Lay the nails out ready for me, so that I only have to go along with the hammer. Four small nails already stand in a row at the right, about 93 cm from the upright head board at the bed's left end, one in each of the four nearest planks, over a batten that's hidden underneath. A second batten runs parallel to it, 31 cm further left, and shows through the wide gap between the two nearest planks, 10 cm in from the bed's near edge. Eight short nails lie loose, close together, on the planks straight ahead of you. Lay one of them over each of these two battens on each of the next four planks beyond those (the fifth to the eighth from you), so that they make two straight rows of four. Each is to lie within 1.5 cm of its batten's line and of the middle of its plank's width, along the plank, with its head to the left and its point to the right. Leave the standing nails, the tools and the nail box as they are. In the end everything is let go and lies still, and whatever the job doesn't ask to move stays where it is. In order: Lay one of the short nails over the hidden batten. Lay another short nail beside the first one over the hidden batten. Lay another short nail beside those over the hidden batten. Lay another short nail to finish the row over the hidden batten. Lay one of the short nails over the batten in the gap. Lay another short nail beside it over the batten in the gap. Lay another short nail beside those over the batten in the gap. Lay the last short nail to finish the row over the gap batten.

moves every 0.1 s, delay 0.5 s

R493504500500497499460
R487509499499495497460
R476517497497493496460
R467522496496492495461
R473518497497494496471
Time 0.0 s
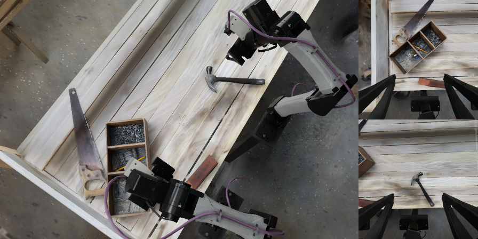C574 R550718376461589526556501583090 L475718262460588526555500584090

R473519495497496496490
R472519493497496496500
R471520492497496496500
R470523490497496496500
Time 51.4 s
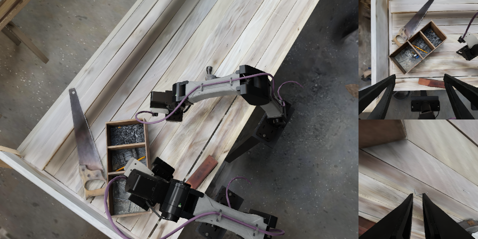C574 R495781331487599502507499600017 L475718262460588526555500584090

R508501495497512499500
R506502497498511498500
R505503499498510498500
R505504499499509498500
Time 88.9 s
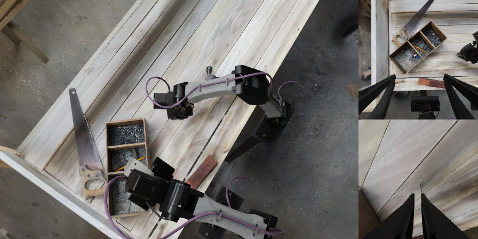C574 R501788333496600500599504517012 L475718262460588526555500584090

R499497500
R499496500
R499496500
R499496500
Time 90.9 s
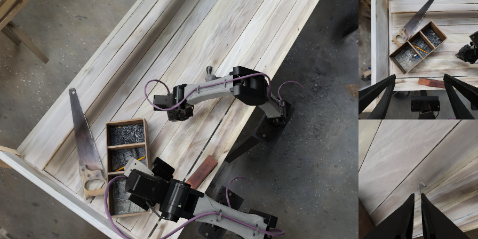C574 R501790332498600500598502521012 L475718262460588526555500584090

R498496500
R498496500
R498496500
R498496500
R498496500
R498496500
R498496500
R498496500
R498496500
R498496500
R499497500
R499498500
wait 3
R502506500499500498500
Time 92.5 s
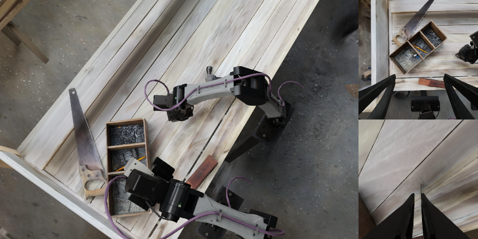C574 R501789332497600500598503522012 L475718262460588526555500584090

R504512500499500496500
R505516499499500495500
R507521500499500494500
R508524500499500492500
R510527499499500492500
R510527499499500492500
R510525499499500492500
R509522499499500493488
R508520499499500494488
R507516499499501495500
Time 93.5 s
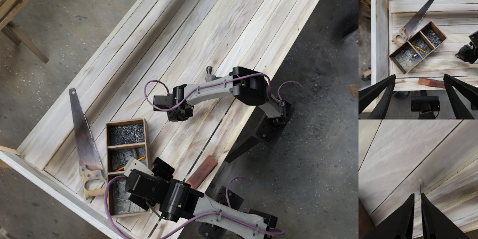C574 R501791332498600500598502522012 L475718262460588526555500584090

R507516499499501495500
R507516500499501495500
R507516499499500495500
R501498500499500500500
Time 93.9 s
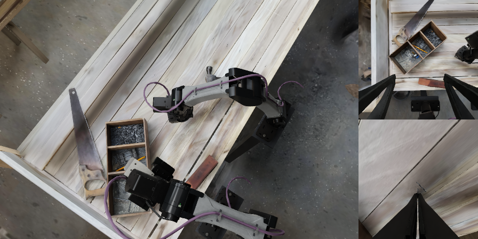C574 R502794332501600500598499522000 L475718262460588526555500584090

R494479500500501506500
R490463500500501510500
R487450500500501514500
R491462500500501510500
R497482500500501505500
R502504500499501498500
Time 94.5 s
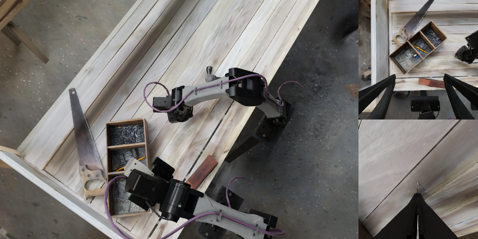C574 R502793332501600500598500522000 L475718262460588526555500584090

R505514500499500495500
R505516500499500495500
R506519500499501494500
R506522499499501493500
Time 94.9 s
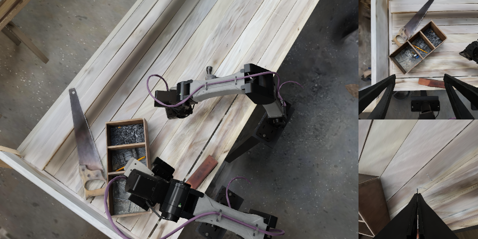C574 R497779332486599500597514522000 L475718262460588526555500584090

R507525499499501492500
R507524499499500492500
R506520500499501494500
R505516500499501495500
R505515500499501495500
R505514500499501495500
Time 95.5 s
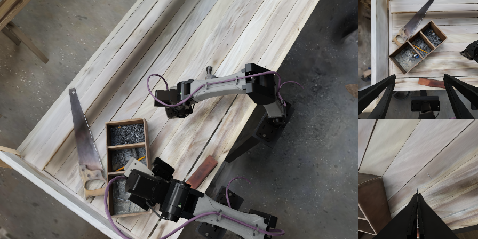C574 R498779332486599500597513522000 L475718262460588526555500584090

R505514500499501495500
R505514500499501495500
R504514499499500496500
R504514500499501496500
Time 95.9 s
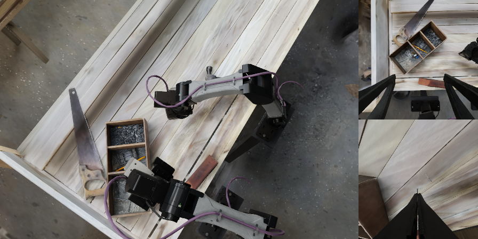C574 R498781332488599500597511522000 L475718262460588526555500584090

R504513500499501496500
R503511499499500497500
R503511500499500497500
R503511500499501497500
R503511500499501497500
R503511500499500497500
R503511500499500497500
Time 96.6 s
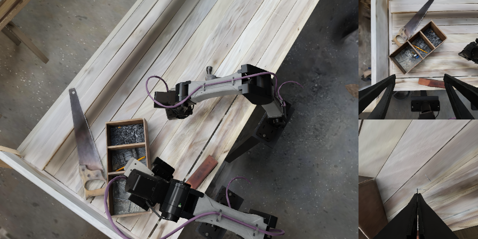C574 R498782332489599500597510522000 L475718262460588526555500584090

R503511499499500497500
R503511499499500497500
R503511500499501497500
R503511500499501497500
R499504508500494498500
R494498516500488499500
R490491527501482501500
R488488536502478503500
R493494530502481501500
R496499531503478500500
R496502533503476499500
R497505527503480499500
R497507533503479499500
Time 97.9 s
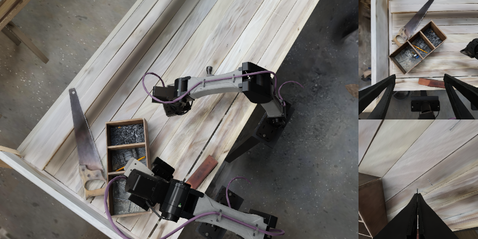C574 R495778337486599500594513532000 L475718262460588526555500584090

R498507536504477499500
R497507529503480499500
R499507533503479499500
R500507535504477499500
